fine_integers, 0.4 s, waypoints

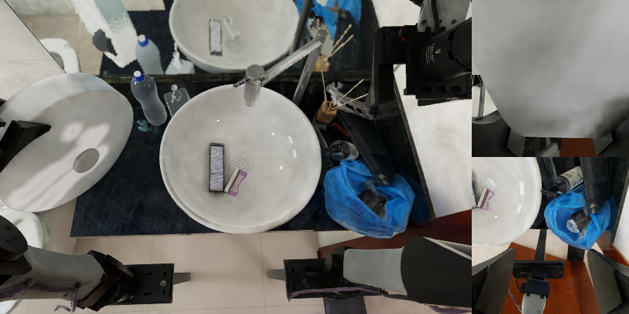R 272 -278 428, 41 1 -91, 1 -100 0, 84. L 303 382 319, 34 -23 -91, 62 79 3, 64. Camera 20 0 811, 37 -3 -93, -3 -100 2
27222,-27773,42787,-30661,-157,-6637,8378,30311,38223,31937,8982,25708,-1536,6421

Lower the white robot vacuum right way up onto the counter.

27221,-27771,42789,-30661,-165,-6622,8478,30151,38474,31870,8959,25821,-1363,8676
